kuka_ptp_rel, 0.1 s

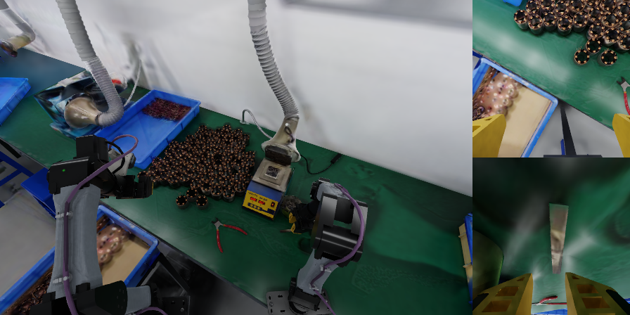R joints -23 99 56 -55 -22 65, 253 -268 32, 1 40 -92, -100 -1 -2, 24. L joints 12 78 98 -84 5 12, 275 274 303, 45 0 -89, -2 -100 -1, 93. Camera -116 -43 855, 67 -2 -74, -5 -100 -2

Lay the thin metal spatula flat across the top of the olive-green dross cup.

R: PTP_REL {A1 0.08, A2 0.02, A3 0.05, A4 0.10, A5 0.04, A6 0.10}
R: GRIP(24.8)
